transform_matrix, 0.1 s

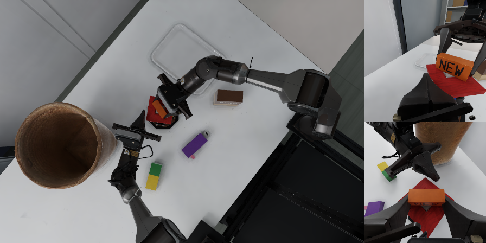R 454 5 150, 22 71 -66, 96 -29 0, 60. L 493 61 133, 41 -90 -16, -91 -41 -2, 0. Camera 335 44 938, 5 -6 -100, -77 -64 0
right matrix: 0.188 0.958 0.216 0.454 0.638 -0.286 0.715 0.005 0.747 0.004 -0.665 0.150; gripper: 0.060
left matrix: 0.047 -0.913 0.406 0.493 -0.154 -0.408 -0.900 0.061 0.987 -0.020 -0.160 0.133; gripper: 0.000

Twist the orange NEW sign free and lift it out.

right matrix: 0.188 0.958 0.216 0.454 0.636 -0.287 0.716 0.005 0.748 0.003 -0.663 0.150; gripper: 0.019
left matrix: 0.080 -0.912 0.401 0.471 -0.205 -0.409 -0.889 0.090 0.975 -0.011 -0.220 0.128
